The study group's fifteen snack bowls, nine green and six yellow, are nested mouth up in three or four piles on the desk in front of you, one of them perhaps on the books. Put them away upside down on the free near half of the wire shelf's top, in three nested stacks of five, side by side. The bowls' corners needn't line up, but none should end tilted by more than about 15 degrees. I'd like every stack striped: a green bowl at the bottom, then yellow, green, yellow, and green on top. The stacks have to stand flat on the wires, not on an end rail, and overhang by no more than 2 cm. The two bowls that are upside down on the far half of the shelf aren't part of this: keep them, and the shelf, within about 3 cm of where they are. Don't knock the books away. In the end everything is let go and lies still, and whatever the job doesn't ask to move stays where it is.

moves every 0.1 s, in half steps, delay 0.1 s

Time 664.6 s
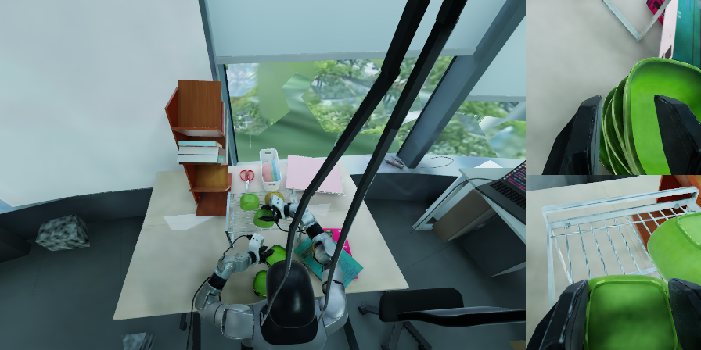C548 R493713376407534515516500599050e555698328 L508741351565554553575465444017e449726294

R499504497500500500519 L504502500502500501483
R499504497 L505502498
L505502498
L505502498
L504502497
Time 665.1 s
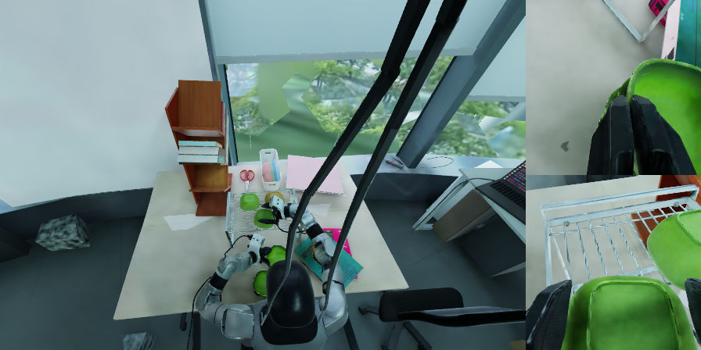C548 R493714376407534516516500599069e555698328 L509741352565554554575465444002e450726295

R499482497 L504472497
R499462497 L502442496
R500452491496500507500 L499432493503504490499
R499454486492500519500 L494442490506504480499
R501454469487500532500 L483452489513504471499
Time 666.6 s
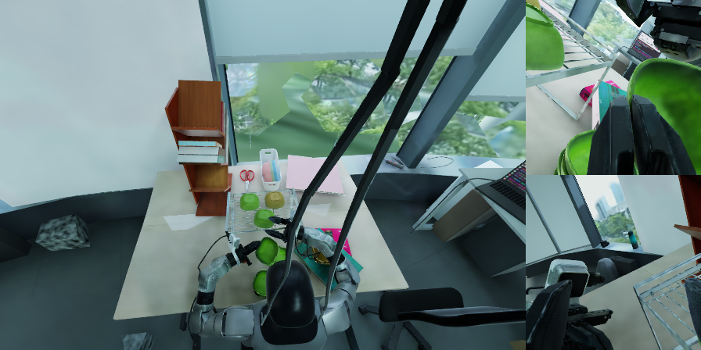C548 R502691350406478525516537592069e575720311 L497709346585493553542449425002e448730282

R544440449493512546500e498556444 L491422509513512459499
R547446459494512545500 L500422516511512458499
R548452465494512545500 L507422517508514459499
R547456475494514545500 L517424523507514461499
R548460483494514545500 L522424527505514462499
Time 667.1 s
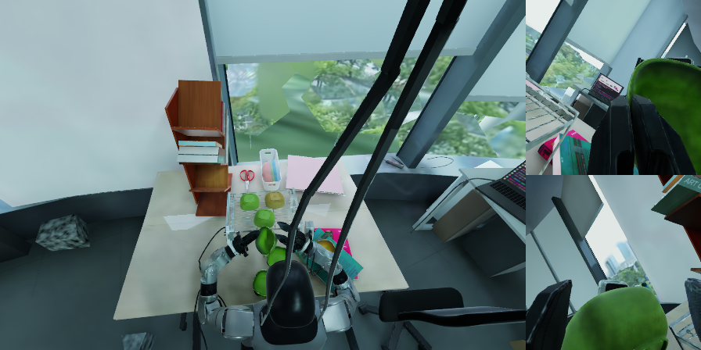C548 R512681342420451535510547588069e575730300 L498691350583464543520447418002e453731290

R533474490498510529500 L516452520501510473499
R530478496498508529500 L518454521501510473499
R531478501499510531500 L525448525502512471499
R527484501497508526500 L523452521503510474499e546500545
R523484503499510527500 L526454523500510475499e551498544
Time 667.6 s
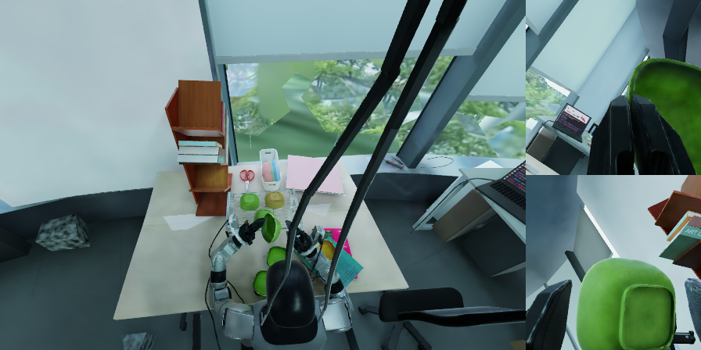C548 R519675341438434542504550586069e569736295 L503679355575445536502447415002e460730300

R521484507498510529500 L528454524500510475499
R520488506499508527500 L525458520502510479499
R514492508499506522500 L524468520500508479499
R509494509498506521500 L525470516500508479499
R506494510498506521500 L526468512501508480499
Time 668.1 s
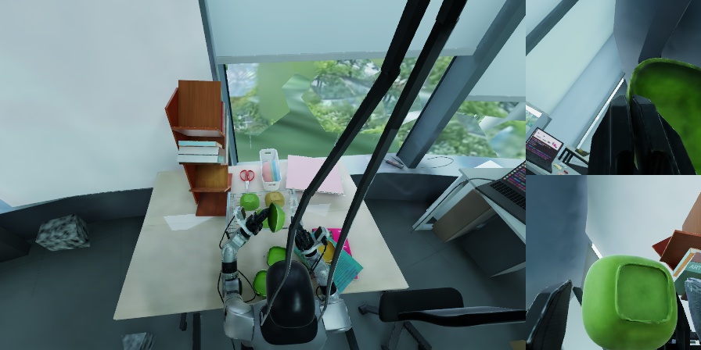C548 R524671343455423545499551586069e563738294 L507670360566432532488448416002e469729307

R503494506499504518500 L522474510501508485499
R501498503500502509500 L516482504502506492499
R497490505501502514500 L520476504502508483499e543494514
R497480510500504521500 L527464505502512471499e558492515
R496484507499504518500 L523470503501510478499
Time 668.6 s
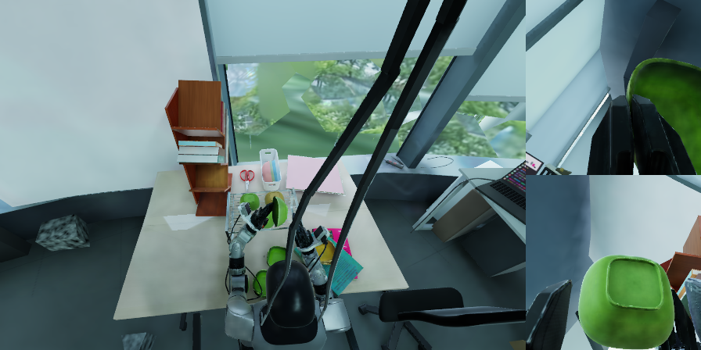C548 R526668345466418546497550586069e557739294 L510666362559425530479450416002e475728310

R494498503499502506500 L511486501502504492499
R492504498 L509494496
R490504497 L510494494
R491502495 L511494492
R491502495 L511492492
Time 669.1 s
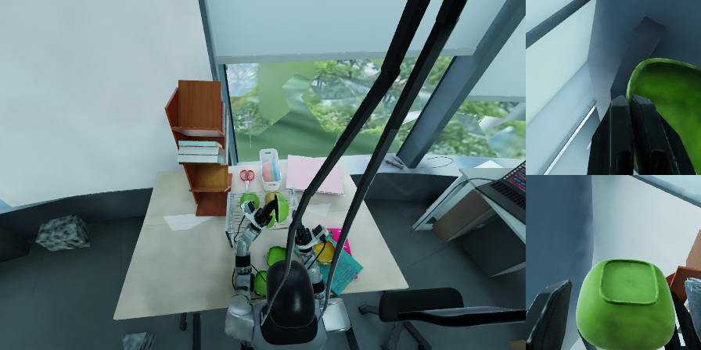C548 R526667346472417547496550586069e553739296 L511664363554421530474451417002e480728311

R496502495 L508494493
R497502496 L507496495
L504498497
hold
hold
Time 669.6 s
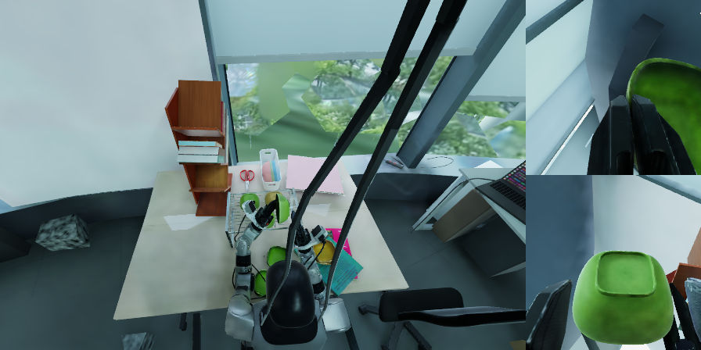C548 R525667346471417547495550586069e552739296 L512663362554421528473452417002e480728311

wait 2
R493482510498500504500
R487464520497500510500
R480454528496502512500
R480460533494502511500
R482466529495502509500
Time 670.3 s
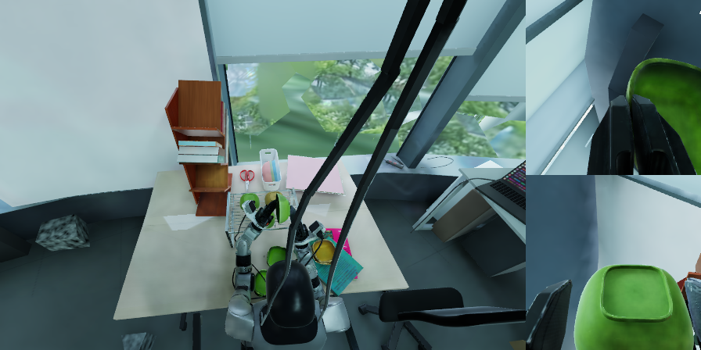C548 R523660349477415547492550586069e548736302 L512663362554421528473452417002e480727311

R483470527494502506500
R488476523495502504500
R490480519495502504500
R493490512496502503460
R496496507497500501460
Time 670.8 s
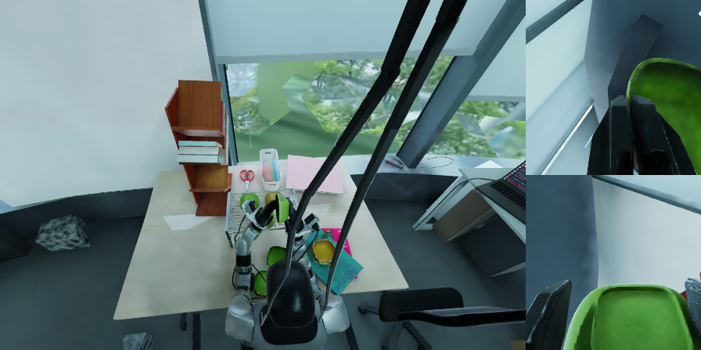C548 R521655353482416550490553584057e543733307 L511662362553420527472453416002e480727312

R496496498503500499460 L502504501
R495494497503498499460
R495494497503498499460
R494494499503498499460
R495496497
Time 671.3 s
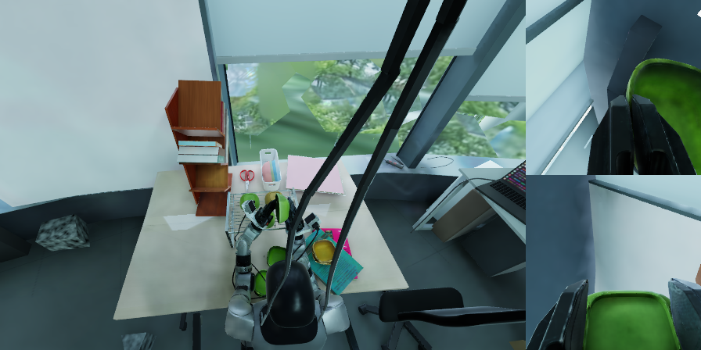C548 R521655353483416551491553585048e542732307 L511662362553420528473453416002e480727312

R495496497
R497498496
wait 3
R501498498 L500502500499500502529
R503498499 L498504499499500502529
R509500505 L489506499501500503520
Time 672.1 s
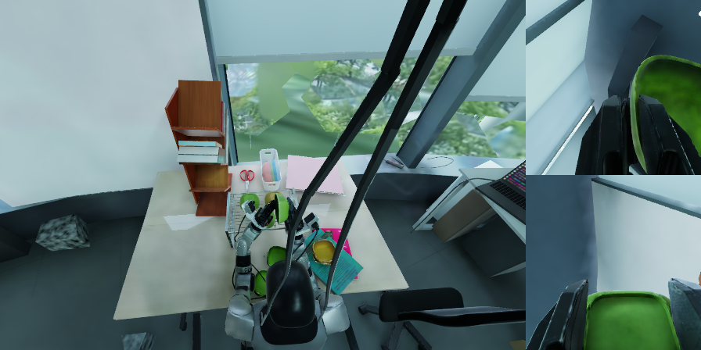C548 R520654353482414549490551586048e542732307 L512664362555422529473451417026e479728311

R515504510496502498490 L478504495507498504500
R514504517493506492490 L476510494512498516500
R509506521490512485490 L476512494515498522500
R497508526486518476490 L479518493520498531500
R491510529484524471490 L483518489523500533500
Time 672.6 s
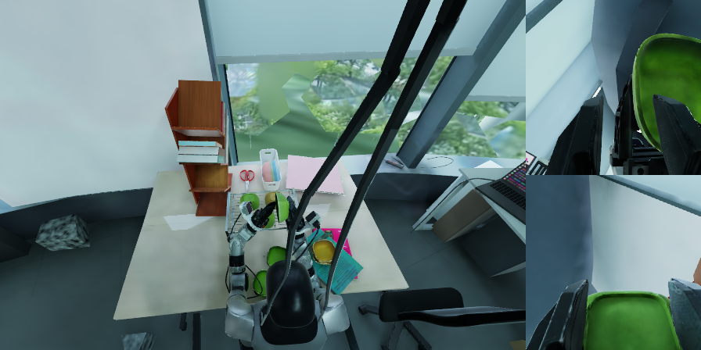C548 R520654354476418552497554584048e545731310 L510668361567429523480453414029e472726311

R483514532482528465490 L485524485524500536534
R478516536480528465490 L486528483522500535534
R471522537481528463490 L485530478524500536521
R466526538481526463490 L484532475524500536500
R461534543479528464490 L482538470527502535500
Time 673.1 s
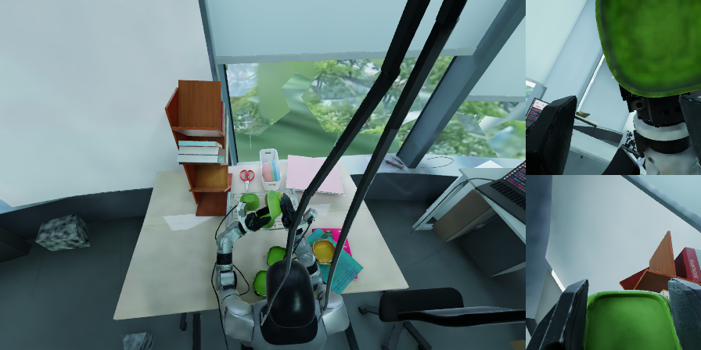C548 R513656360465432564527558577048e547727314 L508678356586450512491462408063e462722310

R460536544479528464490 L483542464527502535500
R457542545477528463490 L483544457529502534500
R455546546477528463490 L480544453529502534500
R456552544477526463490 L479546450530504532500
R456554544479526464490 L478548447532504533500
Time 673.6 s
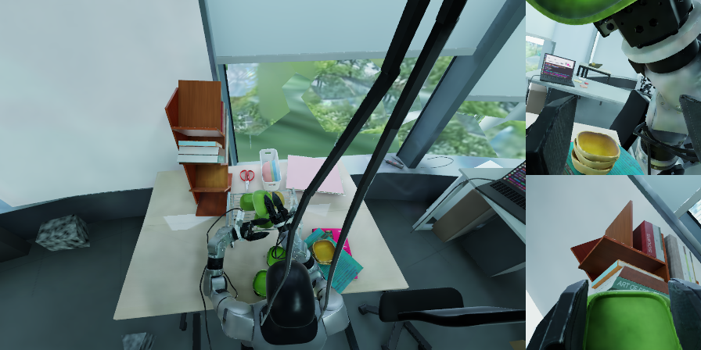C548 R501663367460452578555556562048e545723318 L506692347597475503496474404063e453721304

R474540531484520475490 L484526462525502520500
R477540531486520476490 L482524461525502520500
R474544531485520474490 L479532455527504521500
R479538530487518477490 L480528462525502520500
R478542529486518476490 L481526460528504520500
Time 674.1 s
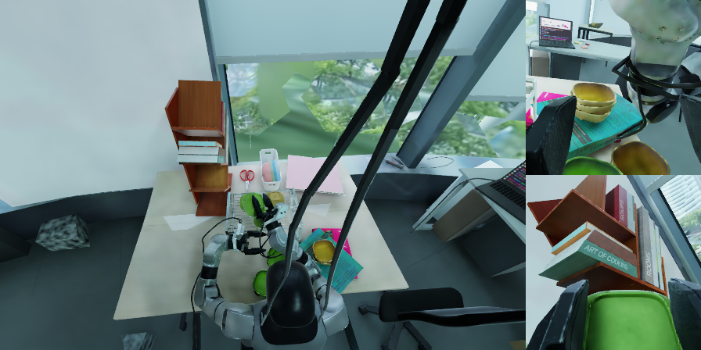C548 R491672372459469586572547551048e541719320 L504703337600495497496485401063e448722296

R475548530485520474490 L476532455531504523500
R480542528486518476490 L476528460528502520500
R481546526486518476490 L479528459530502521500
R480550525485520474490 L477534454532502524500e472484446
R485544524487518477490 L478530461530502521500e472478451
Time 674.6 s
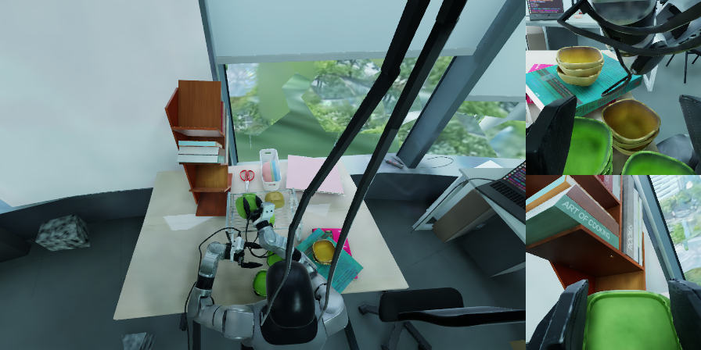C548 R483681376462485591584536540048e537715320 L500714327599512494494497400063e444722287

R485546524486518475490 L479528459533506522500
R482550525484520471490 L481534456533506522500
R490542522487518477490 L480528465530504521500
R493546521486518475490 L480524469532504522500
R496544520486518475490 L479524471532504524500e482468461
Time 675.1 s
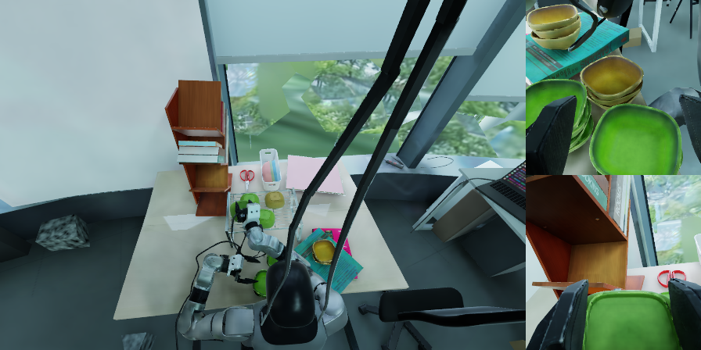C548 R476691378468500595593521531048e530711320 L497723318596528493489511401063e440719276

R495540518488516475490 L479524471529504522500e481462460
R500536516489514478490 L485518478530504521500
R505532516490514481490 L488512484529504518500
R506528514492514482490 L486514488526504519500
R507526513491514486490 L487510491525504518500e492470482
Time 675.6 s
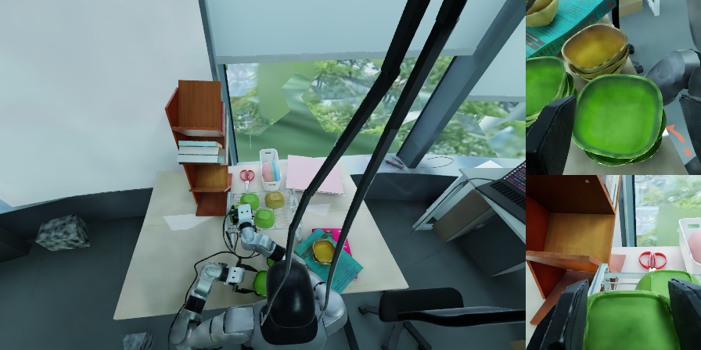C548 R472698379474513596597506525048e526707319 L495730312590543495483523404063e438715270

R512514511495512493490 L488504496518502512500e490468490
R512512511497510496490 L492500498517502511500
R513510509497508496490 L493500501518502509500
R510512510497508496490 L492504498518502512500
R509512509499508497490 L491506500519502515500
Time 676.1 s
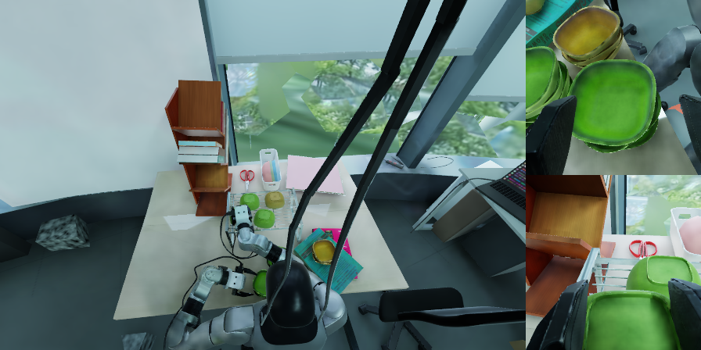C548 R472702380478518596597501522048e524705318 L494732310586551498480529406063e437711267

R510512507499508497490 L493502501518502512500e494476494
R510502507501506498490 L492498502513502509500e495478497
R511498506 L494496503509502505500
R509496505 L495492504508502502500
R509496505501506503490 L495494504506502501500
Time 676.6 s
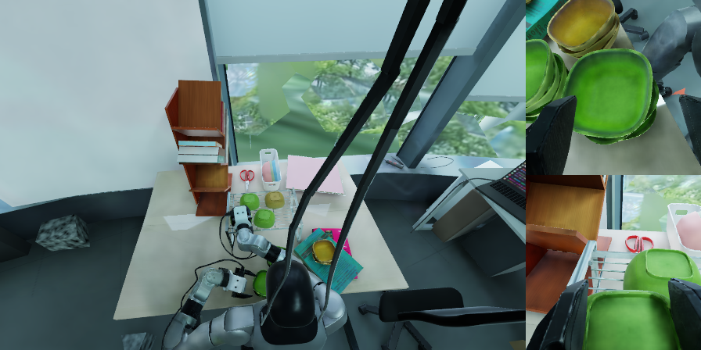C548 R472704380480520596598498521048e523705318 L493734309583555500478533408063e436709266

R510496507503506504490 L495494504
R508496507503504504490 L495496504
R507496504 L496496503
R505500503 L497498501
hold
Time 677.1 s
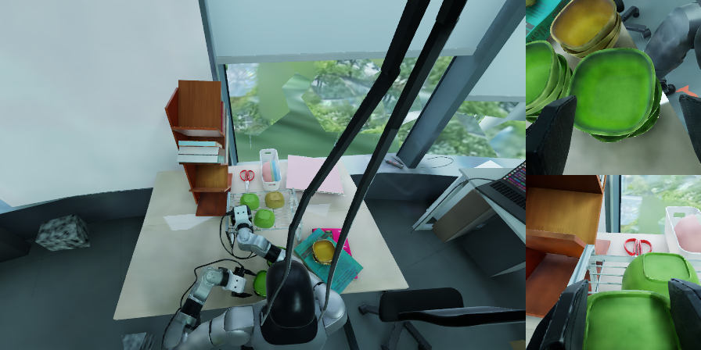C548 R472704381481518596598499520048e523705318 L493733310583556501477535409063e436709266

R504502502
hold
hold
hold
hold
R496516503 L514518491500506500467
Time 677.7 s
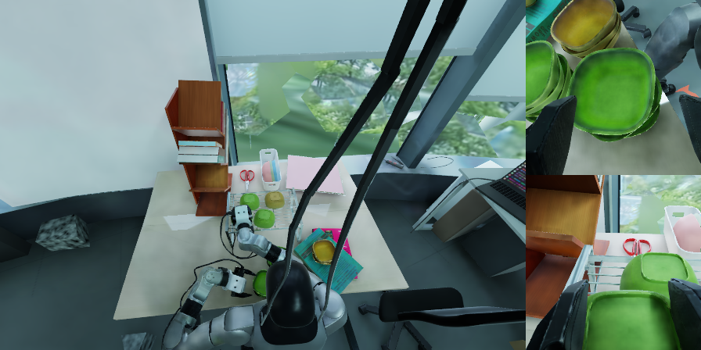C548 R473704381481518596598500519048e524705318 L493733310583556500477535409063e437710266

R494530506 L527536483501512498467
R495534504 L537550477501518498480
R495530502 L538554473501520498500
R496524500 L531552476500520500500
R495522497 L527548480498518499500
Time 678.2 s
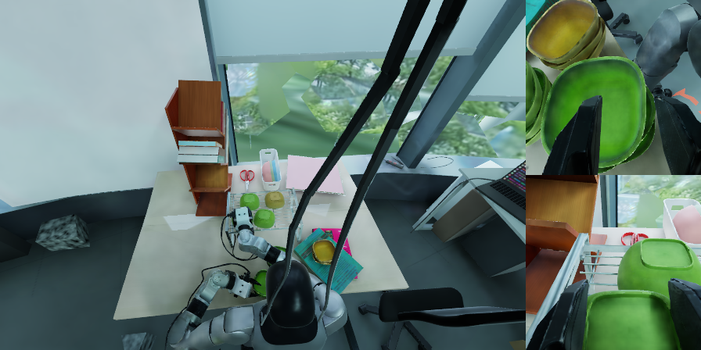C548 R473710382482519597598500518048e523707317 L499741306584554492468536412031e438715268

R495518497 L521538486500514500500
R495512497 L515530490500510500500
R495506497501498498522 L508518493500506500470
R495504497500498500522 L505508496500504500470
R495502497500498500519 L504502497500502500483
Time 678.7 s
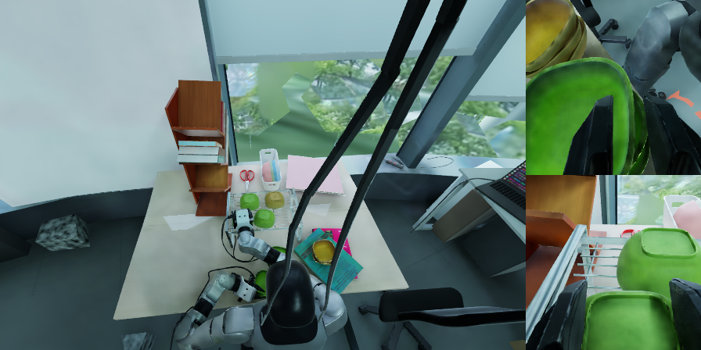C548 R473712382482518597598500518066e523709316 L502747304583553486463536414002e440720270

R493502496 L504500497
R495502497 L504500497
R495502497 L504500497
R495500497 L504500497
R498480499 L503470499
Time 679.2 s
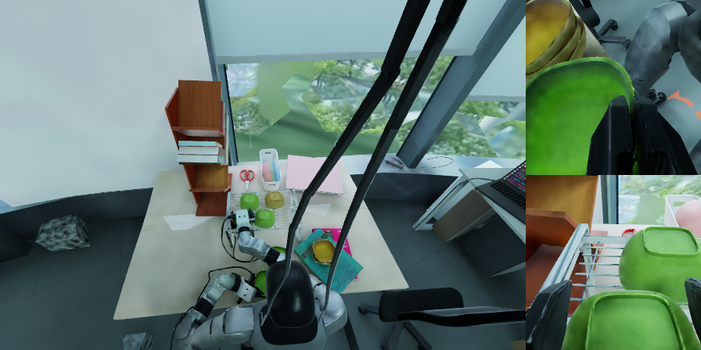C548 R473713382482519597598500519069e523708316 L502747304583553486463536415002e440719270

R498460499 L501440498
R499452497499498502500 L499432506499494493499
R503458495499498506500 L500444513499486486499e488470493
R508462493499494518500 L496456529494474477499e496486486
R508456489501488528500 L491456538493468471499
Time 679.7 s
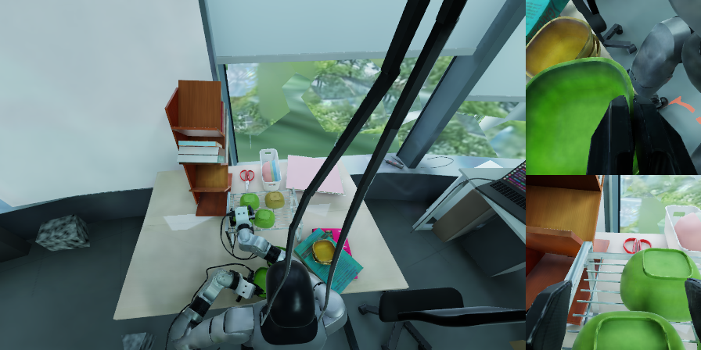C548 R473704381479516597598502521069e525707318 L501737305586550490469535412002e438715270

R514452483502484535500 L488452555494464465499
R514448478502482538500 L485452562496464466499
R520444472505482541500 L482448567497466464499
R523442469504482543500 L480446571497466464499
R530442466507482542500 L483442575495466463499
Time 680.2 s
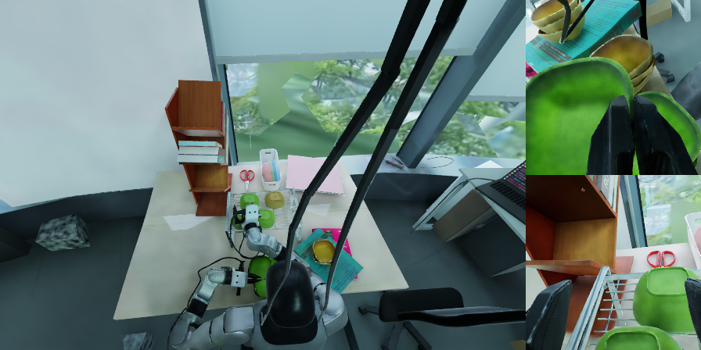C548 R478694377467506594591526531069e532713319 L499727318596526511501535406002e439716269

R532440465507482542500 L483440573495468463499
R538444464509482543500 L485436569495470463499
R541446461509482541500 L486432568494472465499
R530462473507488529500 L491452547495482475499
R532464470507488529500 L493448542495484475499
